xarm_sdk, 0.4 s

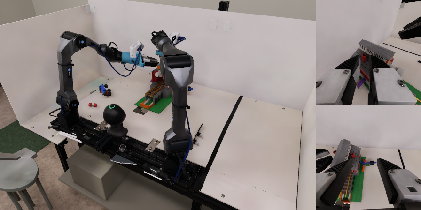R 427 -78 377, 74 0 -67, 6 -100 7, 69. L 470 77 322, 65 -72 -24, -74 -67 1, 22. Camera -543 -509 840, 71 40 -57, 49 -87 0
right.set_servo_cartesian([426.9, -78.1, 376.9, 174.0, -47.7, 8.1])
right.set_gripper_position(626)
left.set_servo_cartesian([470.2, 77.0, 322.0, 178.4, -75.9, -46.5])
left.set_gripper_position(201)

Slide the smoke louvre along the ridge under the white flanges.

right.set_gripper_position(630)
left.set_servo_cartesian([482.1, 68.8, 316.8, 179.4, -75.4, -46.7])
left.set_gripper_position(193)
